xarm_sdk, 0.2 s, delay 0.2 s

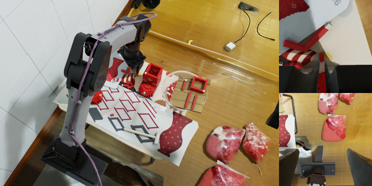R 277 -279 312, 50 -2 -86, -3 -100 0, 87. L 424 203 14, 5 8 -100, 85 -53 0, 8. Camera -20 -21 800, 41 18 -89, 44 -90 1
right.set_servo_cartesian([276.6, -279.2, 312.0, 179.7, -30.3, -1.4])
right.set_gripper_position(850)
left.set_servo_cartesian([423.8, 202.7, 14.0, -180.0, -5.6, 57.9])
left.set_gripper_position(81)

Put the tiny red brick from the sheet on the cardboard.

right.set_servo_cartesian([276.6, -279.2, 312.2, 179.8, -30.4, -1.5])
left.set_servo_cartesian([430.5, 202.2, 53.9, -184.8, -8.1, 58.5])
left.set_gripper_position(0)
